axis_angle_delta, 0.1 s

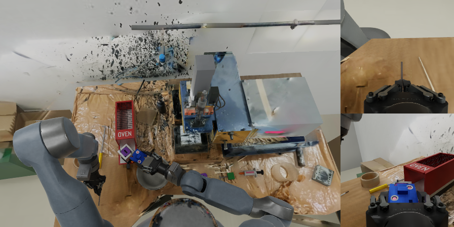R 387 151 117, 52 80 -31, 82 -57 -8, 60. L 229 332 95, -44 1 -90, 1 100 0, 4. Camera 48 24 1187, 47 -3 -88, -5 -100 1

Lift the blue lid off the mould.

right position: -2.9 -3.5 -2.3; rotation: -0.50 -0.14 0.85 5.3; gripper: 1.8
left position: 0.0 0.0 0.0; rotation: -0.59 0.80 -0.08 0.1; gripper: 0.0
